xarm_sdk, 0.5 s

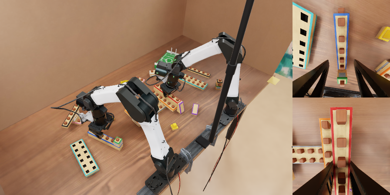R 312 -85 69, 21 -2 -98, -2 -100 1, 31. L 337 339 73, -1 1 -100, 34 -94 -1, 58. Camera -251 601 912, 52 -48 -70, -68 -73 0
right.set_servo_cartesian([311.6, -85.2, 69.3, 179.3, -12.3, -1.2])
right.set_gripper_position(279)
left.set_servo_cartesian([337.0, 339.1, 72.9, -179.6, 0.2, 19.7])
left.set_gripper_position(521)

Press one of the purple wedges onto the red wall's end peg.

right.set_servo_cartesian([312.5, -85.0, 63.7, 178.7, -11.2, -1.1])
right.set_gripper_position(169)
left.set_servo_cartesian([337.1, 339.1, 72.9, -179.6, 0.2, 19.8])
left.set_gripper_position(528)
